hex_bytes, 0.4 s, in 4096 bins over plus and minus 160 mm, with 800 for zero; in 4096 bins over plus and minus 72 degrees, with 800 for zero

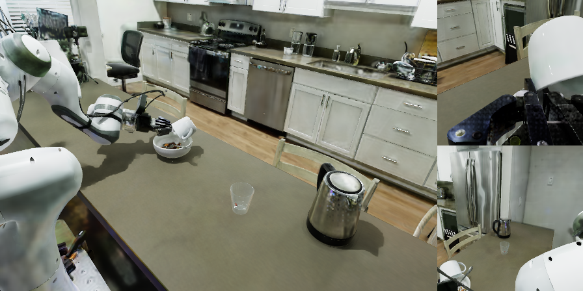R -151 518 1062, 96 22 17, 16 6 -98, 8. Camera 623, 2 49 87, 100 -5 0

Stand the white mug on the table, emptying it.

A16B4376174F5D09BAFFC
